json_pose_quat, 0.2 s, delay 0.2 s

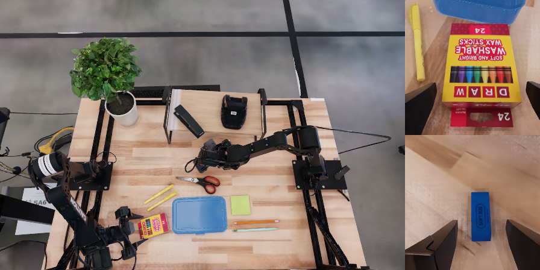R 99 -22 28, 50 35 -79, 57 -82 0, 41. L -213 234 39, 22 -71 -67, -96 -29 0, 79. Camera -291 14 1051, 42 -1 -91, -1 -100 1
{"right": {"position": [0.099, -0.022, 0.028], "rotation": [0.098, -0.903, -0.282, -0.310], "gripper": 0.041}, "left": {"position": [-0.213, 0.234, 0.039], "rotation": [0.240, 0.736, -0.544, 0.324], "gripper": 0.079}}

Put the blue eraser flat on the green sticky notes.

{"right": {"position": [0.109, -0.016, 0.013], "rotation": [0.099, -0.901, -0.287, -0.310], "gripper": 0.040}, "left": {"position": [-0.217, 0.250, 0.057], "rotation": [0.242, 0.736, -0.542, 0.324], "gripper": 0.080}}
